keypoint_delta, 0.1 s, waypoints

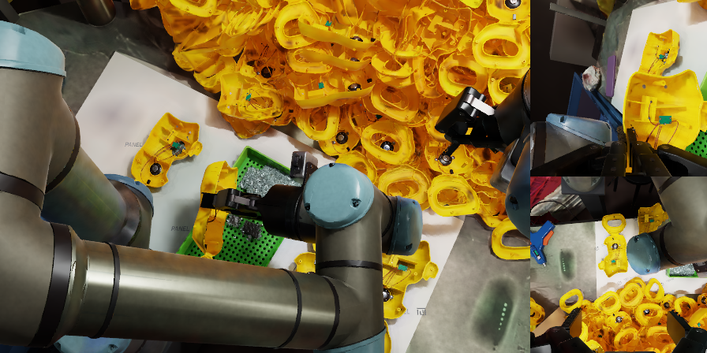R 245 573 201, -1 100 0, -86 0 50, 87. L -85 835 237, -85 47 24, 49 87 2, 4. Camera 998, 0 95 32, 100 0 0

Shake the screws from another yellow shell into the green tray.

R500500500504501498496501503 L436470540565567486558585488
